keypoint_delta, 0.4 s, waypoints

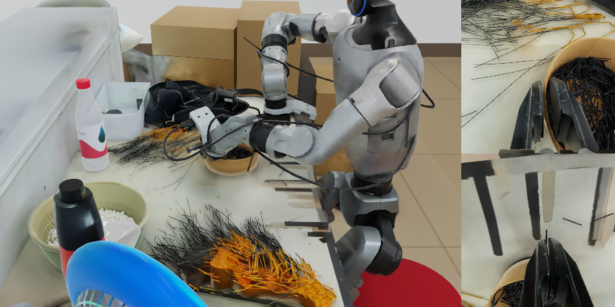R 116 558 1034, 11 99 -1, -9 0 -100, 1. L -63 572 1027, -31 62 72, 86 -15 49, 6. Camera 612, 0 49 87, 100 0 0

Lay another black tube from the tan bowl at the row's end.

R508516499501499496502500505 L499500499495501497503499501
